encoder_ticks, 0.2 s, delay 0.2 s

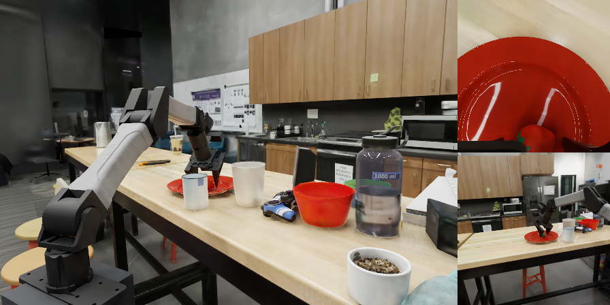R joints 12 147 135 -47 1 2, 570 118 28, 52 9 -85, 17 -99 0, 74. Camera -258 -463 268, 86 50 -13, 50 -86 -3
2184,3716,3580,1519,2061,2068,74

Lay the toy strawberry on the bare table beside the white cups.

2184,3716,3580,1522,2062,2070,67
